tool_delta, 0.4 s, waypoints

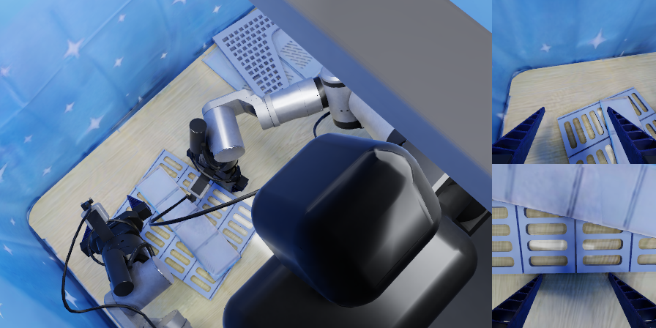R -81 1142 274, -14 97 -21, -83 0 56, 103. L -323 1046 177, -44 59 67, 83 -3 56, 103. Camera 1156, 0 96 27, 100 0 0

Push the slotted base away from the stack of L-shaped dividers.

R542498511500500501500
